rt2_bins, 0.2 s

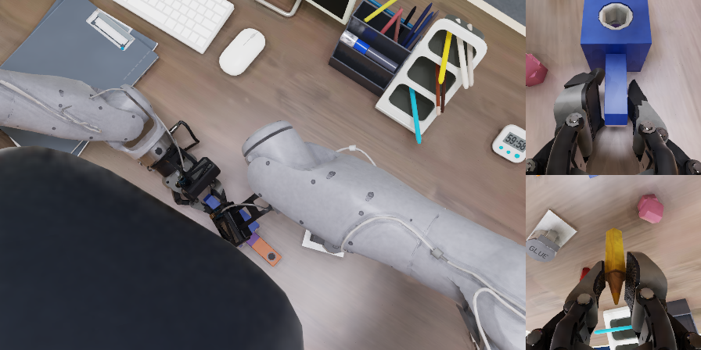R 310 -4 127, 1 0 -100, 43 90 0, 18. L 235 92 25, -14 -87 -47, -99 16 0, 19. Camera 194 -44 967, 15 9 -98, 54 -84 0

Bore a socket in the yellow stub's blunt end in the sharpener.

0 147 120 126 128 131 155 254 128 128 128 128 128 128 255
